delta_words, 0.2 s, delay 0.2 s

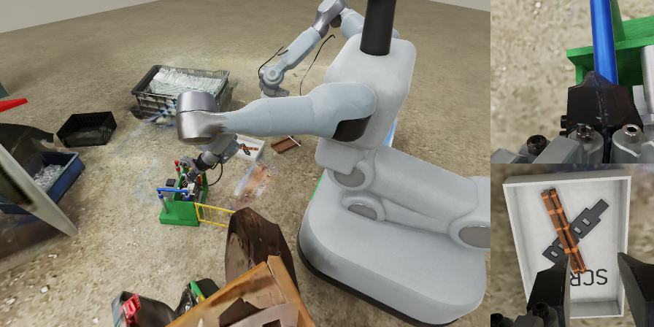R 85 852 1135, -15 99 6, -38 0 -92, 28. L -269 840 690, -65 75 -12, 13 27 95, 0. Camera 1090, 0 71 70, 100 0 0

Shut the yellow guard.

R right 0 tipaway 0 close 1 L right 19 up 5 near 10 tipaway 1 cw 1 tipright 4
